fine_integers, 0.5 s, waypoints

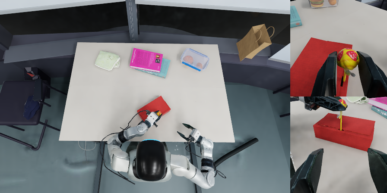R 188 -201 122, 55 82 -17, 83 -56 -1, 54. L 281 -67 125, 67 -68 -30, -71 -71 2, 23. Camera 57 32 1079, 33 -1 -94, 2 -100 1
18796,-20095,12174,-17938,-9401,-14972,5355,28123,-6688,12502,20496,-8319,14960,2341

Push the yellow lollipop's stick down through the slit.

18796,-20095,12174,-17933,-9386,-14980,5386,28241,-6842,12239,20323,-8176,15086,1162
